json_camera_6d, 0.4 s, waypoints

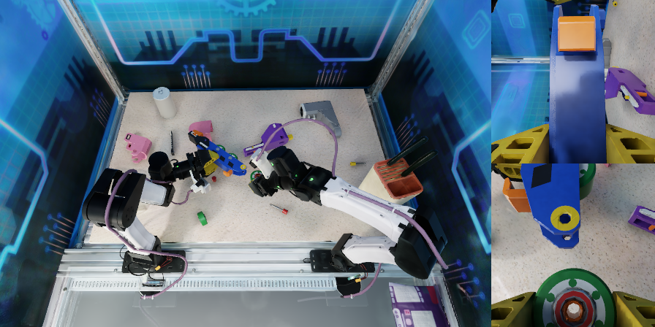R 40 45 876, -54 -1 84, 63 -67 40, 49. L -99 -12 917, 94 -30 19, 0 53 85, 33. Camera 951, -2 -49 -87
{"right": {"position": [0.040, 0.045, 0.876], "rotation": [-0.558, -0.742, -0.371, 0.627, -0.670, 0.398], "gripper": 0.049}, "left": {"position": [-0.099, -0.012, 0.917], "rotation": [0.354, 0.795, -0.493, 0.001, 0.527, 0.850], "gripper": 0.033}}

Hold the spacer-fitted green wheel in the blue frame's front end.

{"right": {"position": [0.028, 0.040, 0.878], "rotation": [-0.552, -0.744, -0.375, 0.630, -0.667, 0.397], "gripper": 0.037}, "left": {"position": [-0.099, -0.012, 0.917], "rotation": [0.354, 0.795, -0.493, 0.001, 0.527, 0.850], "gripper": 0.019}}
